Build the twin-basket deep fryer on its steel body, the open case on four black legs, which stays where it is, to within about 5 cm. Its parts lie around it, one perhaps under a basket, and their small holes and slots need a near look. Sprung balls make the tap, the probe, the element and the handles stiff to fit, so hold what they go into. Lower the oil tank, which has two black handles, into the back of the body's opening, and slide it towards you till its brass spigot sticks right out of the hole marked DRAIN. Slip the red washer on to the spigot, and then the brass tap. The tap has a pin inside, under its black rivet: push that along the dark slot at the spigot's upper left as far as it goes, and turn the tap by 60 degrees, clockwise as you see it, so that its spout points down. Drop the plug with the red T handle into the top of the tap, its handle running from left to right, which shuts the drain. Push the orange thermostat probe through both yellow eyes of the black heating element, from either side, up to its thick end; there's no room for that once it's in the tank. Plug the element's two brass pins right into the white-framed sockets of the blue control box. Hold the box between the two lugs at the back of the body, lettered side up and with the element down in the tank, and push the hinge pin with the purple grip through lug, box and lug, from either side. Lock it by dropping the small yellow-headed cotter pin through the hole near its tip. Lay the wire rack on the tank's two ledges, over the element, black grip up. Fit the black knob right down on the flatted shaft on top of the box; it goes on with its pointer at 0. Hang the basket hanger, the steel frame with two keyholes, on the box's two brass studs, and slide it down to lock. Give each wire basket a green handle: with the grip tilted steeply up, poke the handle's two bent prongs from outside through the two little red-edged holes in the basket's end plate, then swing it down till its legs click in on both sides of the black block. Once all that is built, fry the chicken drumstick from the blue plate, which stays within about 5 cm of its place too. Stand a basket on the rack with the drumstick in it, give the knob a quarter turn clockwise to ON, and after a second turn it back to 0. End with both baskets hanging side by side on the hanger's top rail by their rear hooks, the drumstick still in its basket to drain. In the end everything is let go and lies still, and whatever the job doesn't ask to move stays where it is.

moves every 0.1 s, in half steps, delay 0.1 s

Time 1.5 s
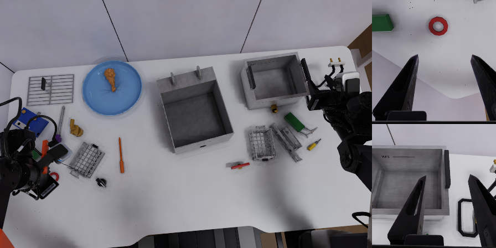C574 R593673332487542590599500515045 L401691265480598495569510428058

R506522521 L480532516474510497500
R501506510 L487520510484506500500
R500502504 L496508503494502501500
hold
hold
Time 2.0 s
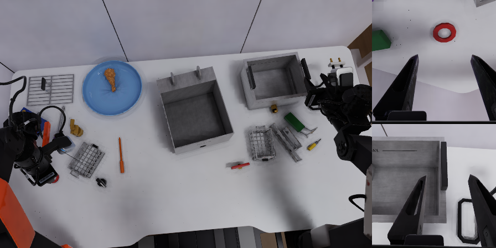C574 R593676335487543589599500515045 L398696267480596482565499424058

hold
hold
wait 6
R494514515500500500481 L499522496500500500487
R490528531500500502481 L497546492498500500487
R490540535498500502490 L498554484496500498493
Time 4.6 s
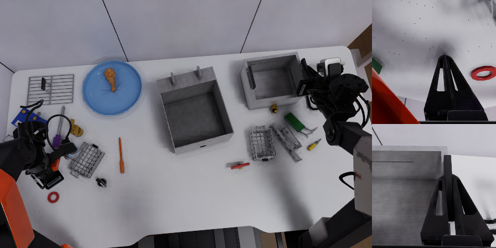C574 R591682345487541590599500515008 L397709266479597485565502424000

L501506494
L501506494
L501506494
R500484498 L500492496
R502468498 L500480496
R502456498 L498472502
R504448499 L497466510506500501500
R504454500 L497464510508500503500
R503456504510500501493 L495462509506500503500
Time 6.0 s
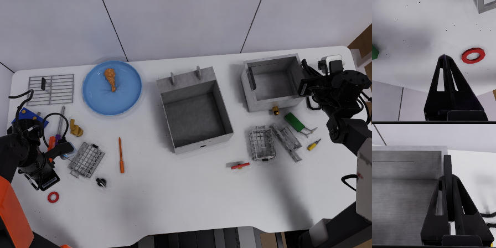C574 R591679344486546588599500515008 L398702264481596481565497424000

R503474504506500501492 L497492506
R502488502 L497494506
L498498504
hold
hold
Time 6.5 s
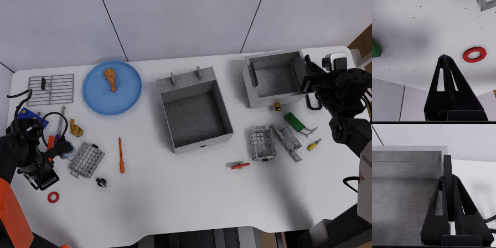C574 R591676345486543589599500515008 L397702264481597482565499424000

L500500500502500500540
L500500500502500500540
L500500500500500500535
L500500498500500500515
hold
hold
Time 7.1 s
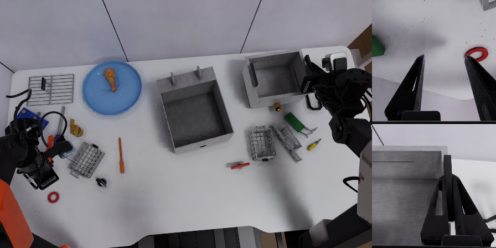C574 R591676345486543589599500515008 L397701265480597484565501424045

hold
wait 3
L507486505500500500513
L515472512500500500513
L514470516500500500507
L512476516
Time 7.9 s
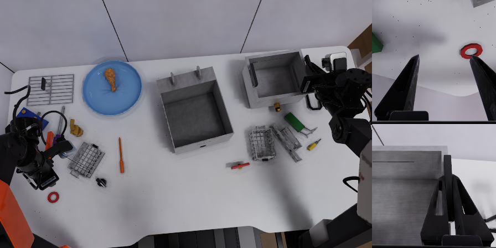C574 R591676345486543589599500515008 L399697265481597483565500424057

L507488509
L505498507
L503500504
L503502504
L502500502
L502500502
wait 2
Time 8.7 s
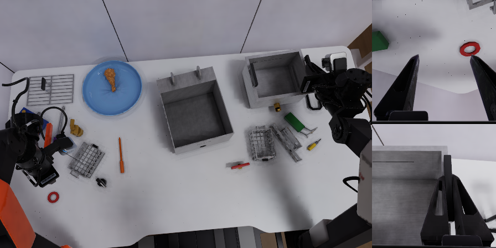C574 R591676345486543589599500515008 L400696266480597483565500424057

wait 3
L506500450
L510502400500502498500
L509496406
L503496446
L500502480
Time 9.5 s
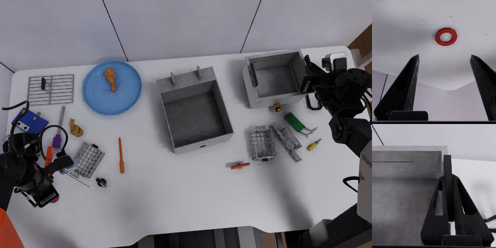C574 R591676345486543589599500515008 L401695253481597484564500423057

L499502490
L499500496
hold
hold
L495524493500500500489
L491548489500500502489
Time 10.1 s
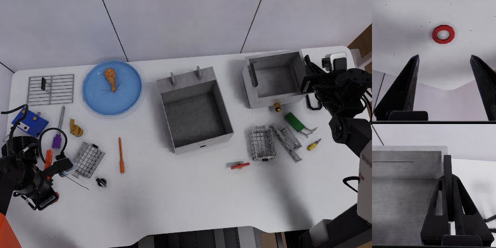C574 R591676345486543589599500515008 L401697253480597485564501423053

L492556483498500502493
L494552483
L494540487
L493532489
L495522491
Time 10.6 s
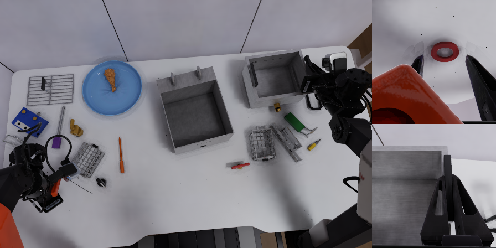C574 R591676345486543589599500515008 L399708250480597485564501423046

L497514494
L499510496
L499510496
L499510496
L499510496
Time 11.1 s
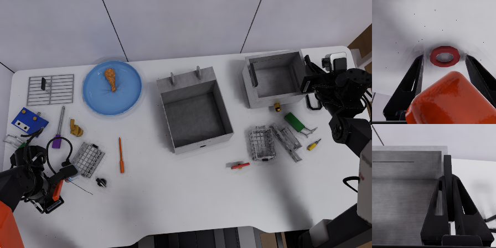C574 R591676345486543589599500515008 L399709250480597485564501423046

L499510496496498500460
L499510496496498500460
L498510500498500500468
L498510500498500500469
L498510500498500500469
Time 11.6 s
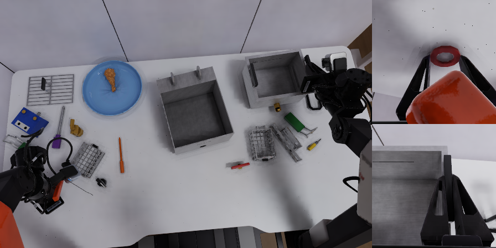C574 R591676345486543589599500515008 L399709249480597484564501423032

L498510500498498500469
L498510500
L498510500
L498492500
L498474502
L498462500
L497456506
L498470504
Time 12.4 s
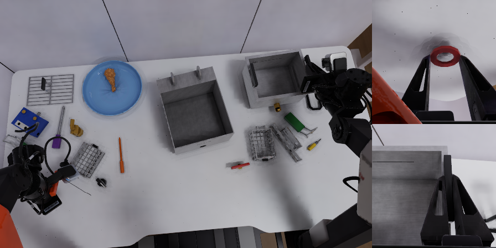C574 R591676345486543589599500515008 L399704249481596482564498423032

L498488504
L498498502
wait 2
R501460488
R501420476
R499382472506500499492
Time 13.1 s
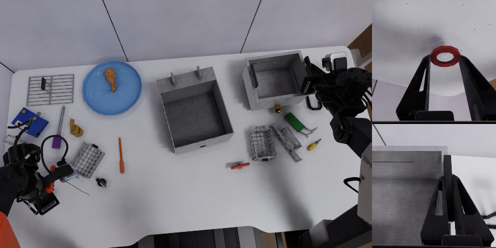C574 R591674342486548587599501515008 L399702249480597483564500423032

R501362472512500499492
R488372466510500499492
R475386461506500499492
R454412460504498500492
R440432460506494501492
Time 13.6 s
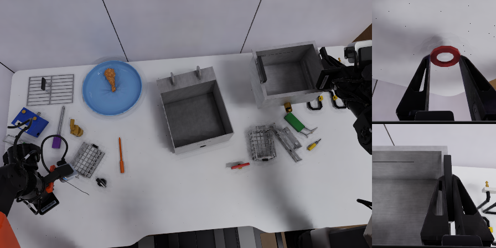C574 R588648335487545588599501514008 L399702249480597483564500423032

R444454465504494499492
R440474466
R431484467502496500492
R427490467500492502492
R428494465500492500492
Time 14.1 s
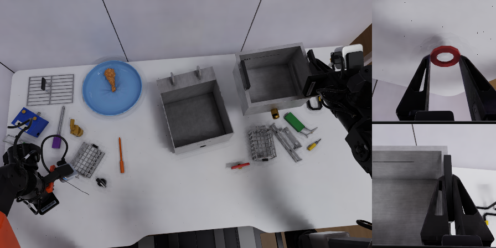C574 R573643327484544588598501518008 L399702249480597483564500423032

R429494467
R431494469502494500492
R425494469502492502492
R425494467502494500492
R429494469502494500492
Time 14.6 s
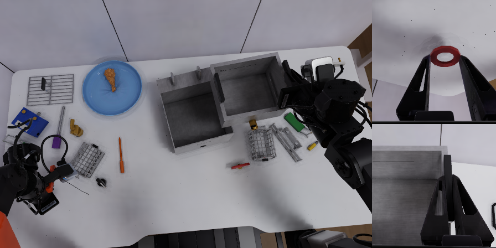C574 R558642321482544588598500520008 L399702249480597483564500423032

R427496469500492500492
R427496469500494500492
R429498473
R424500477502494500492
R426504481500494500492
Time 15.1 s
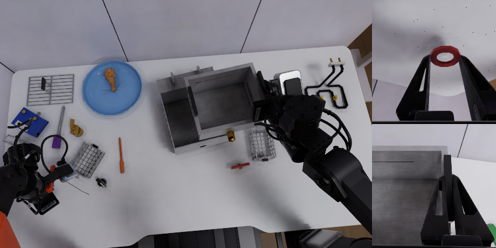C574 R542642314479544587597500523008 L399702249480597483564500423032

R430506483500494500492
R455504490
R471510509
R479512522
R483512526
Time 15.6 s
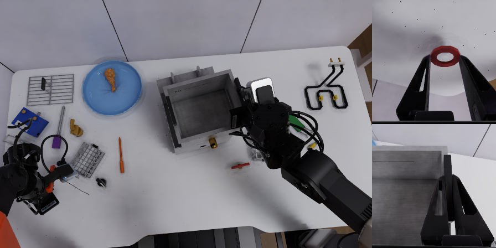C574 R531645313476545586596500527008 L399702249480597483564500423032

R485510524
R489506521
R492502517
R492500515
R492500515
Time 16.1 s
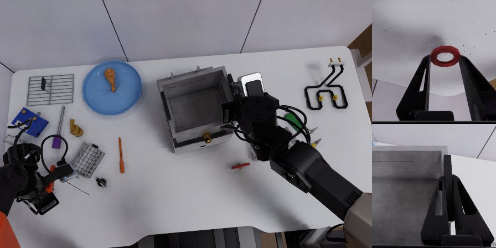C574 R528648316477546586596500526008 L399702249480597483564500423032

R492500517
R494500513
R497496510
R499494506
R501490504
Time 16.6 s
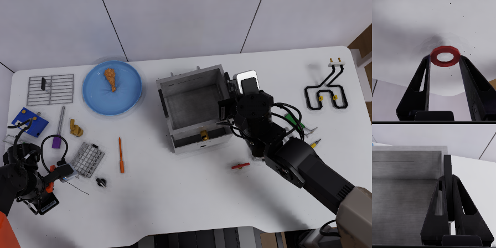C574 R527650318477546586597500526008 L399702249480597483564500423032

R501490504
R501490504
R501490504
R501492504
R500496502
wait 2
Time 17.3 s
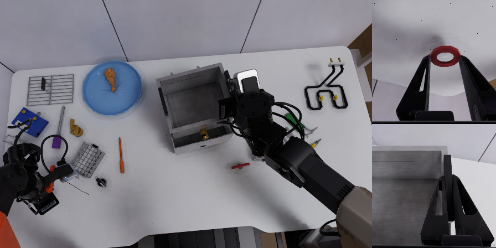C574 R527649318477544587597500526008 L399702249480597483564500423032

hold
R500504502500498500492
R499510506500496502492
R500510504
R504510500
R502506500
R502506500
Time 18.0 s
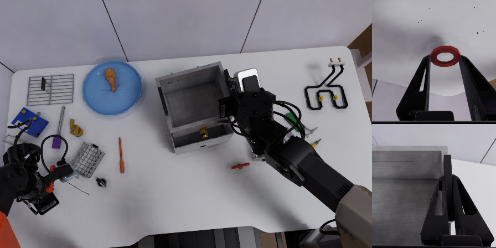C574 R527649319475544586596501527008 L399702249480597483564500423032

R500504500
R500504498
R500504498
R500504498
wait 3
R498494498504502500492
R499488496508502503492
R500490496506502503492
R500492496
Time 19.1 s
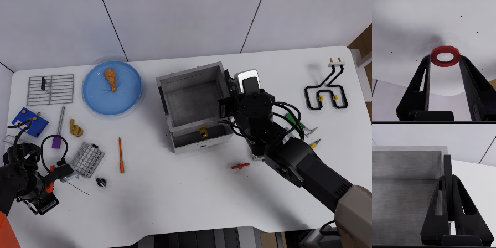C574 R527649319476542588596501526008 L399702249480597483564500423032

R500494498
R498494498
R500494498
R498496498
R500496500
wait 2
R500496500502500500492
R500494500504500500492
R498494500
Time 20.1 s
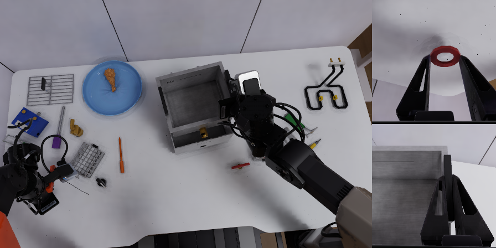C574 R527648319476541588597501526008 L399702249480597483564500423032

hold
hold
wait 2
R500508500
R500514500
R500514500
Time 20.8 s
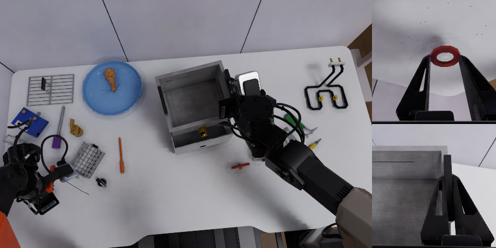C574 R527648319476540589597501526008 L399702249480597483564500423032

R502514500
R500514500
R500512500
R502516500
R500522498
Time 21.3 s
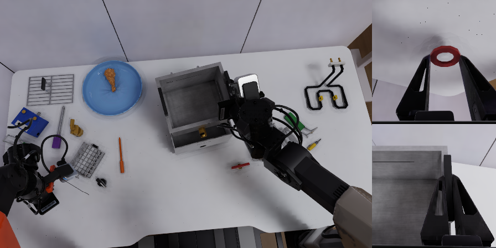C574 R527650319475538589597501526008 L399702249480597483564500423032

R502522498
R500520500
R502520500497500496492
R500520500497500496492
R500520500495500495492
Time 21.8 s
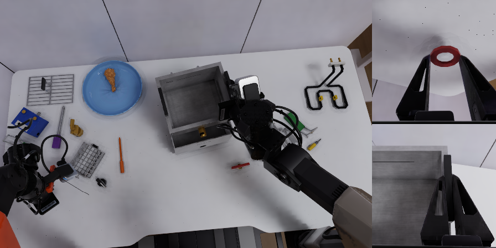C574 R527650319475537590597502526008 L399702249480597483564500423032

R500518500495500495492
R500518500495500495492
R502518498
R502516498
R502514498
R500512500
R500510498
R502508498
R502504498
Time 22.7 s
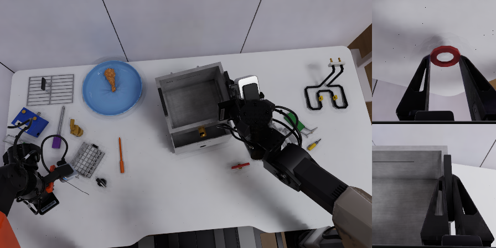C574 R527650318475538589597501526008 L399702249480597483564500423032

hold
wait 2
R500488500
R500476502
R498470502
R498464504
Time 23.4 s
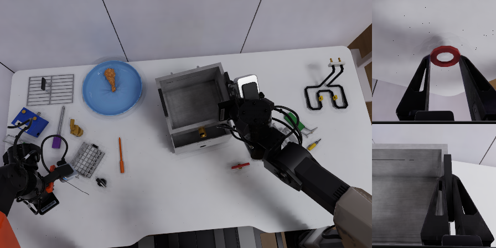C574 R527650318476541588597500526008 L399702249480597483564500423032

R498470504
R498474504506498503493
R498476502506498503493
R498476502506500503493
R498476502507500505492
